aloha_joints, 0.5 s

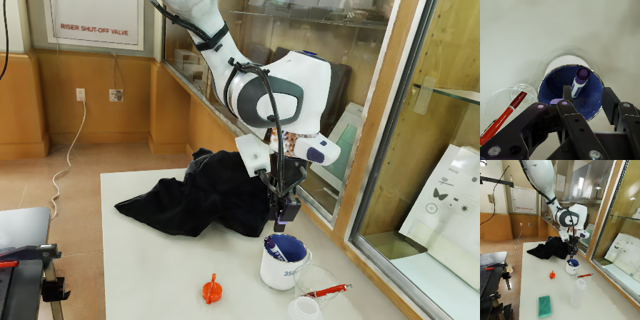R joints 8 36 -8 -106 7 142 8, 642 5 152, 0 0 -100, 24 97 0, 37. Camera 284 -464 545, 43 81 -41, 90 -42 12
[0.143, 0.625, -0.146, -1.851, 0.128, 2.479, 0.146, 0.42]

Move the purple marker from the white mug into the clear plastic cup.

[0.146, 0.661, -0.141, -1.863, 0.135, 2.526, 0.148, 0.42]
